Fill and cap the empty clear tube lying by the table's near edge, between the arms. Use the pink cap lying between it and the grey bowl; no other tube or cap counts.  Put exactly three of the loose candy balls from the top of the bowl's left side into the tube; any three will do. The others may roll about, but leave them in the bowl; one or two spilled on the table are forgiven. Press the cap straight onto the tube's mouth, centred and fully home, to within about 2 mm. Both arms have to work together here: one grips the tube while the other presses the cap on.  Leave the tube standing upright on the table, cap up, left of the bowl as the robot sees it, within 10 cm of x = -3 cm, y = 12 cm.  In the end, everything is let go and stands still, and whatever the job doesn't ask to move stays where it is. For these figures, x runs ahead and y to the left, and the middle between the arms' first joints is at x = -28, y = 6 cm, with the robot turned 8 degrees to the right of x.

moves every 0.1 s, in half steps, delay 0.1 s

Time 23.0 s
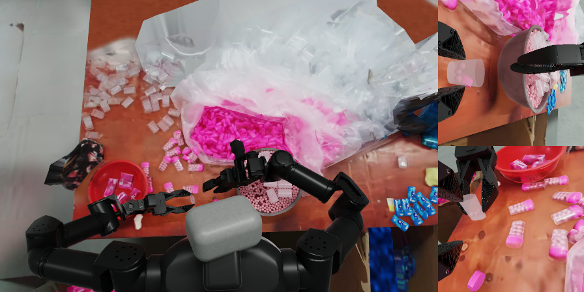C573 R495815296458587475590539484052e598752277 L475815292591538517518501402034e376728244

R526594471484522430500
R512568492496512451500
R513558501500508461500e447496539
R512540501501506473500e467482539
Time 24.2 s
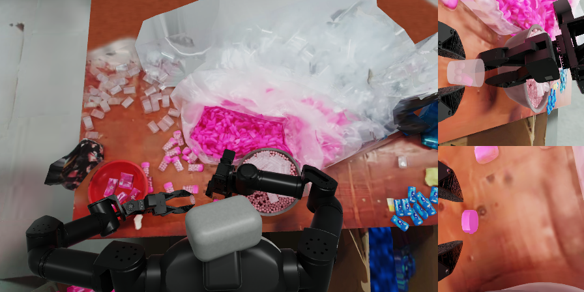C573 R499831295493597475596500472052e585753286 L475815292591538517518500402034e376728244

R501512497
R499524494
R498538490500498500500
R495544485e489492514
R499538487e490486517
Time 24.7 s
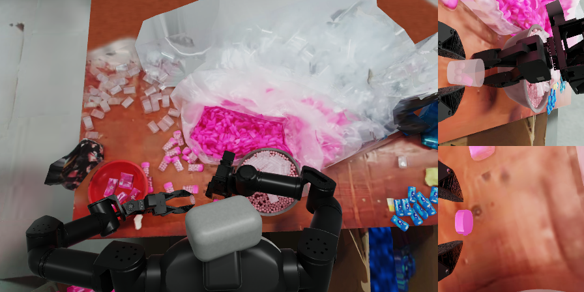C573 R498838293492596475596501472052e584753286 L475815292591538517518500402034e376728244

R505526496
R500512500499500498460
R499504498500500500460
R499500498500500500460
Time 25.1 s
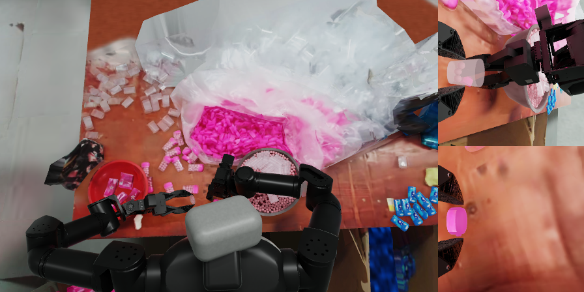C573 R498841293493597475596500472038e583752287 L475815292591538517518500402034e376728244

R499500498500498500462
R499500498500500500462
R502500499500500500462
R500486500
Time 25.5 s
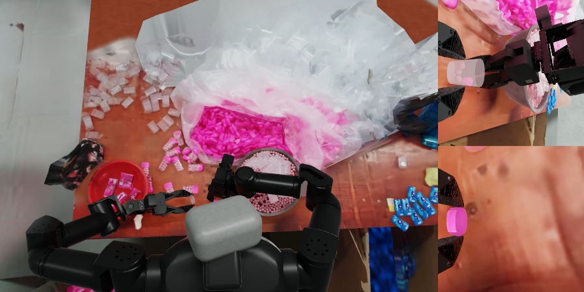C573 R498841293493597475596500472038e584752287 L475815292591538517518500402034e376728244

R499474498
R495442502507492506490
R493418503514486511490e531456521
R484426507527472525490e545450517
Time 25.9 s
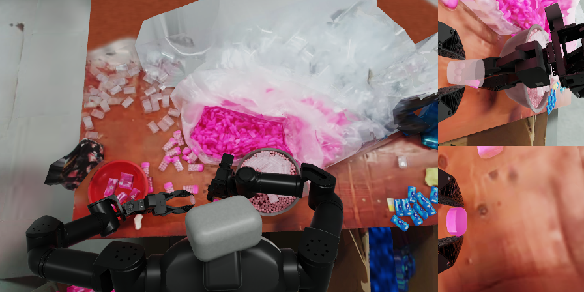C573 R498831292490597478597505477038e588749288 L475815292591538517518500402034e376728244

R481446506536458532490
R486460498539454533490
R482462499540454535490
R484466498539456533490
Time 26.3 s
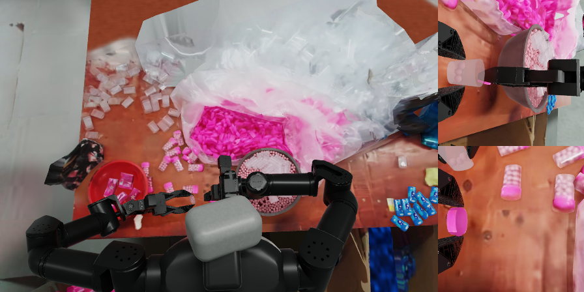C573 R493821293468595500594532514038e598741288 L475815292591538517518500402034e376728244

R484468498539456533490
R484466498538454536490
R485466500537456534490
R485468500539458533490e543490463
